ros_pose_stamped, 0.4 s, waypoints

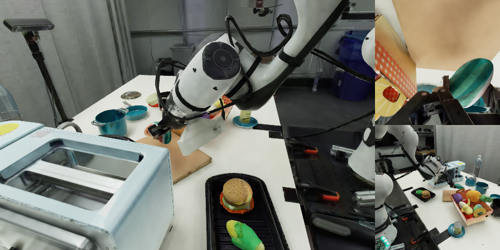R 610 80 104, 54 -43 -72, 55 83 -8, 42. Camera 386 580 431, 24 -84 -49, -97 -26 -4
pose: {position: {x: 0.6101, y: 0.0797, z: 0.1040}, orientation: {x: 0.251, y: 0.894, z: -0.144, w: 0.343}}
gripper: {position: 0.0424}

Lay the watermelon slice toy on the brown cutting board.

pose: {position: {x: 0.5996, y: 0.0794, z: 0.0735}, orientation: {x: 0.251, y: 0.894, z: -0.144, w: 0.344}}
gripper: {position: 0.0033}
